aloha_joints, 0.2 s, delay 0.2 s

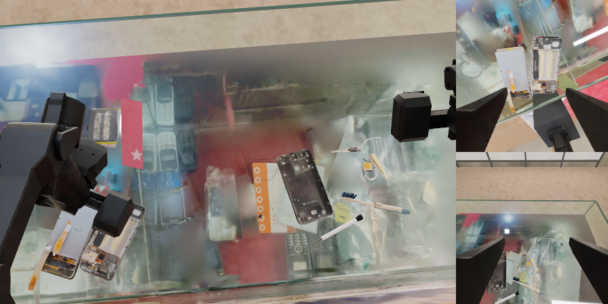R joints 2 68 75 -45 0 1, 345 -289 299, 78 3 -63, 2 -100 -1, 86. L joints -8 93 75 -74 0 20, 274 264 123, -3 1 -100, -47 -88 1, 78. Camera -6 49 920, 42 -4 -91, -9 -100 0
[-0.132, 1.625, 1.312, -1.291, -0.003, 0.358, 0.91, 0.026, 1.193, 1.302, -0.789, -0.006, 0.012, 1.00]

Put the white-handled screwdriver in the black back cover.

[-0.130, 1.624, 1.323, -1.304, -0.004, 0.360, 0.90, 0.029, 1.192, 1.294, -0.784, -0.006, 0.017, 1.00]
